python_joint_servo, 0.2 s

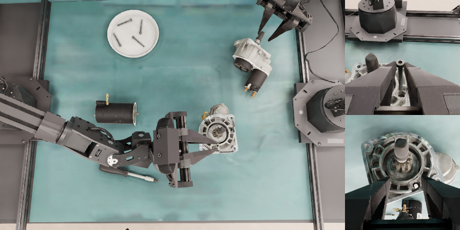R joints -68 5 31 31 72 37, 222 -272 93, -40 35 -85, -52 -85 -10, 31. L joints -22 11 18 -64 -29 56, -120 -83 234, 8 -97 -24, -100 -8 -1, 7. Camera -164 13 799, 19 -2 -98, 1 -100 2
right.servo_j([-1.189, 0.096, 0.542, 0.547, 1.250, 0.647])
right.gripper.move(0.031)
left.servo_j([-0.384, 0.195, 0.311, -1.118, -0.511, 0.970])
left.gripper.move(0.007)

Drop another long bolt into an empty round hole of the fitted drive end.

left.servo_j([-0.374, 0.209, 0.288, -1.133, -0.493, 0.989])
left.gripper.move(0.000)
